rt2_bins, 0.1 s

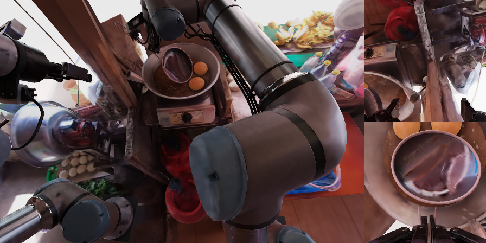R 651 187 316, 24 21 -95, -96 16 -21, 5. L 373 355 427, 50 -3 -87, 1 100 -3, 88. Camera 85 -12 759, 46 10 -88, 11 -99 -5

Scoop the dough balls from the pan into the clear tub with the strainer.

0 128 128 124 131 127 128 255 128 128 128 128 128 128 0
